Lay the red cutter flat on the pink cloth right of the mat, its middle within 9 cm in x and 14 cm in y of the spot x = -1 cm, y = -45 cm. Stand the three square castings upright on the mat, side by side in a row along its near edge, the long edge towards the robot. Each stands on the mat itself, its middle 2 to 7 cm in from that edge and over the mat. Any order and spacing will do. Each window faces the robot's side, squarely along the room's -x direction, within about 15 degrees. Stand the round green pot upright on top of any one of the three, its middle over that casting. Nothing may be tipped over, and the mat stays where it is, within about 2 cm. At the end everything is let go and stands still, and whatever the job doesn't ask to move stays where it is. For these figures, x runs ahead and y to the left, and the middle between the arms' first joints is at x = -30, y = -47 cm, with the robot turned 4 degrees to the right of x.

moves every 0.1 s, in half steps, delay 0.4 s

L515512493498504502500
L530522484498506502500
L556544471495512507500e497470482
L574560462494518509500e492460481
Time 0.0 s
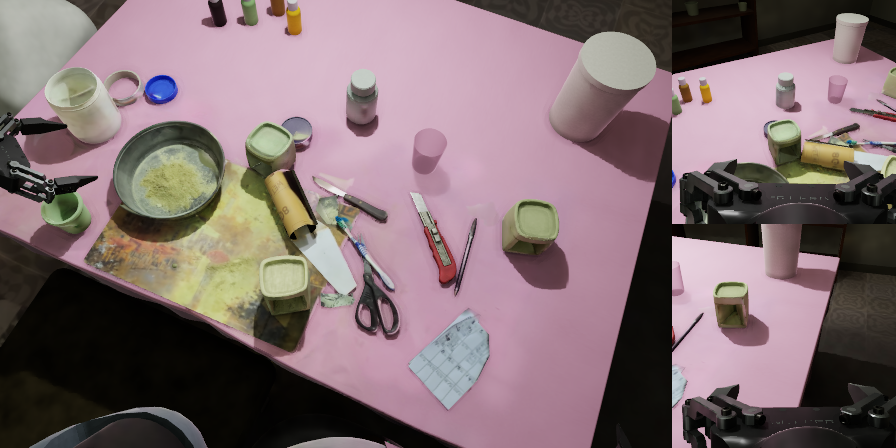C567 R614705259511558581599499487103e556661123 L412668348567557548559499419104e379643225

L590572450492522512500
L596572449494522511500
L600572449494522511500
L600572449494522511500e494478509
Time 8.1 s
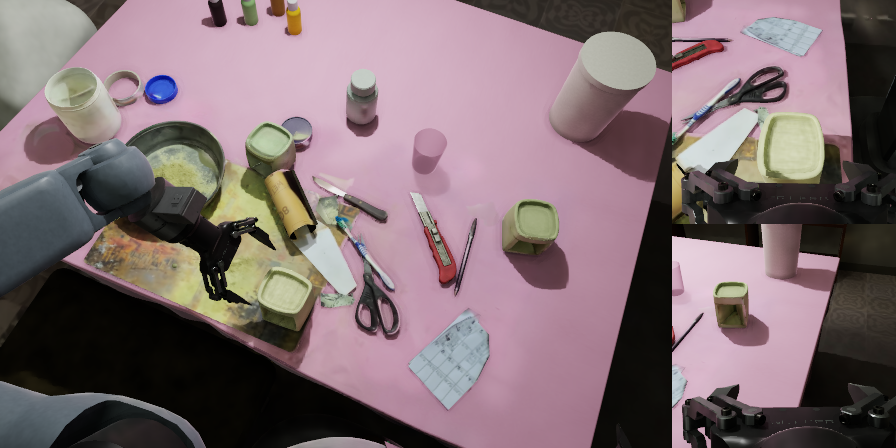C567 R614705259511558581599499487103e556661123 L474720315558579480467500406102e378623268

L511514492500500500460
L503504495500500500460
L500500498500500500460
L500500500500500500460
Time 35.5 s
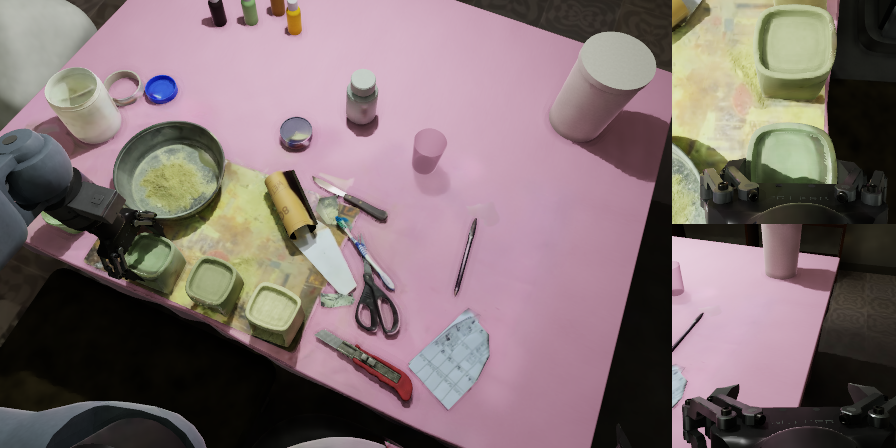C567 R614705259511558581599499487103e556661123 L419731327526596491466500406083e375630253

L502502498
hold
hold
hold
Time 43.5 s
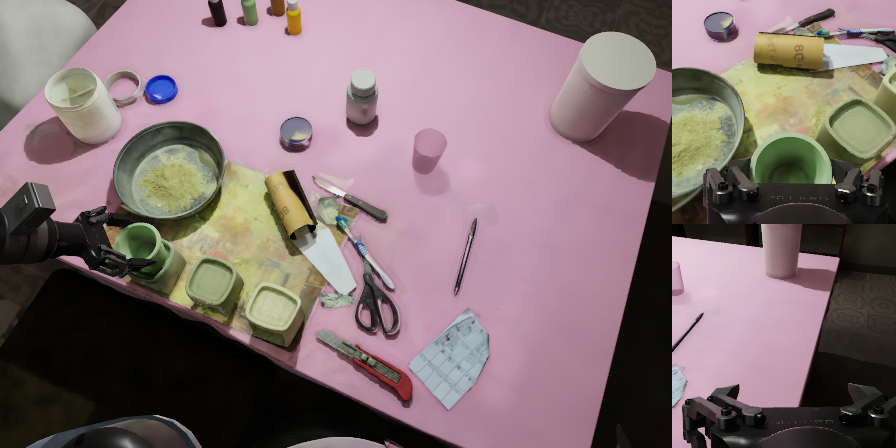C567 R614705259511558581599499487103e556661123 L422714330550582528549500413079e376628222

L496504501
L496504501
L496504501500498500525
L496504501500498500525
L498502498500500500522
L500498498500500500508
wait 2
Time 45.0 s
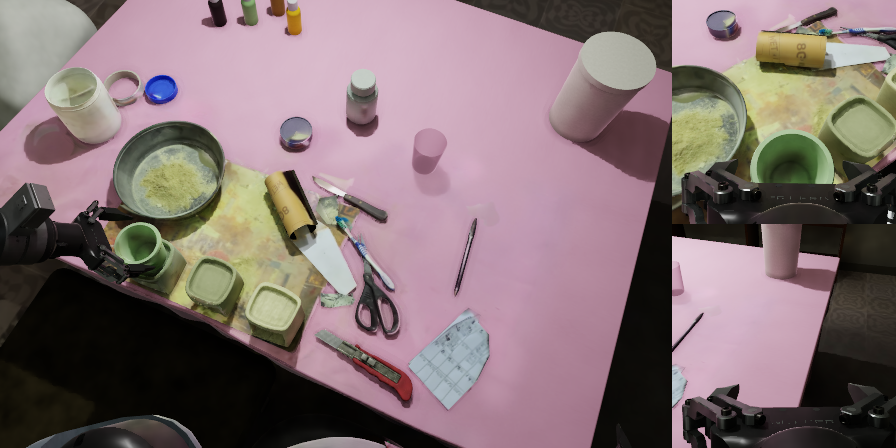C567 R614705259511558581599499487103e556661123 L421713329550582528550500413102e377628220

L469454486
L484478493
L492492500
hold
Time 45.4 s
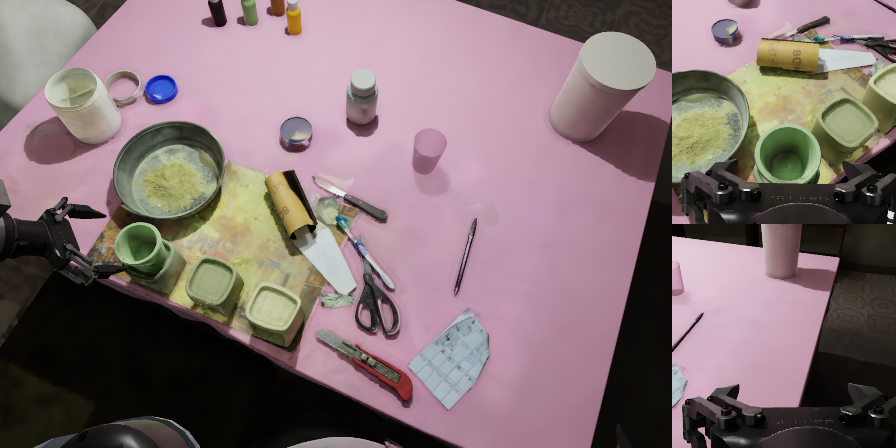C567 R614705259511558581599499487103e556661123 L413700325550582528550500413102e378625215

hold
hold
hold
hold
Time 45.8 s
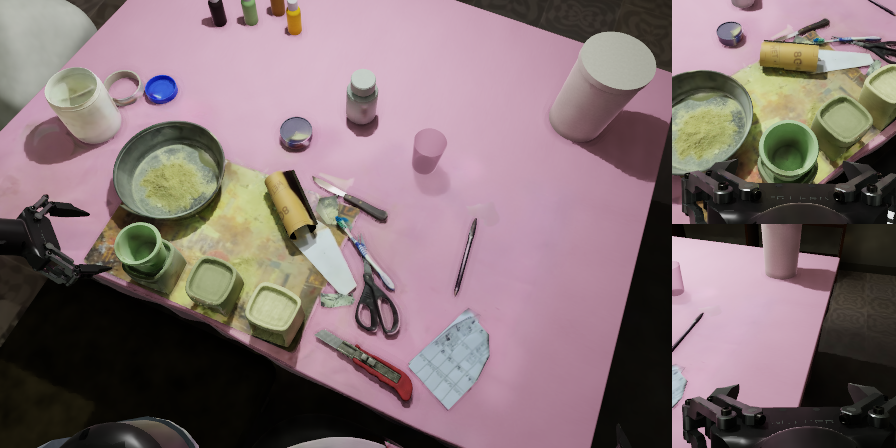C567 R614705259511558581599499487103e556661123 L411697324550582528550500413102e378624213

hold
hold
hold
hold
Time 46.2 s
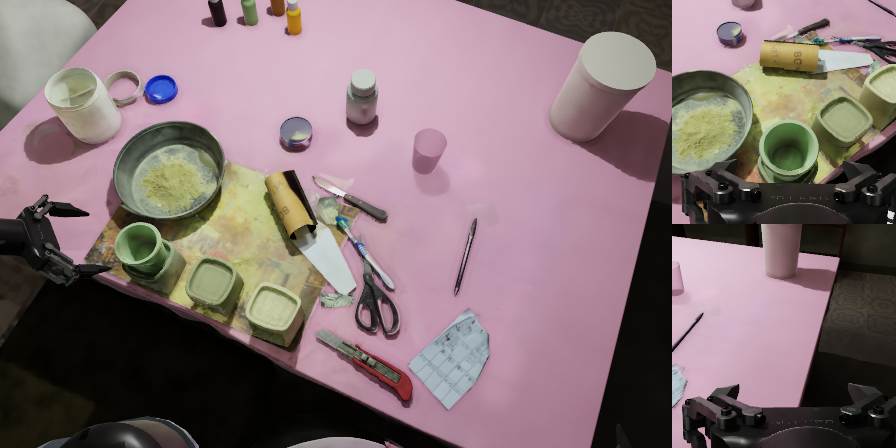C567 R614705259511558581599499487103e556661123 L411697324550582528550500413102e378624213

hold
hold
hold
hold
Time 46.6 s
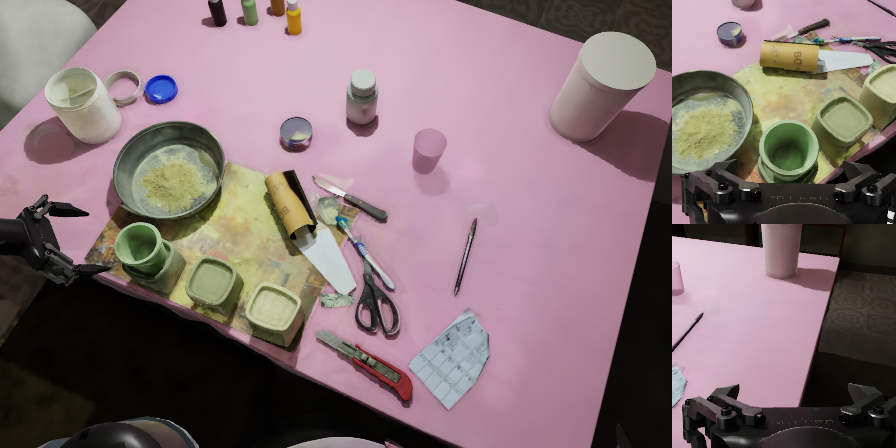C567 R614705259511558581599499487103e556661123 L411697324550582528550500413102e378624213

done
